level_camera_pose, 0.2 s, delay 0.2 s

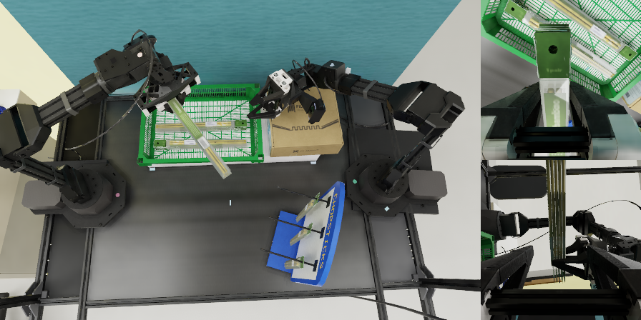R 34 739 391, -78 -13 -62, 9 -99 9, 56. L -165 732 398, 2 100 0, 80 -1 59, 21. Camera 1032, 0 95 33, 100 0 0
R509685348422487438509401509056 L459683349502600500580499559021

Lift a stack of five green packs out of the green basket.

R494684347433487427508401510056 L456684347500600500569500573000
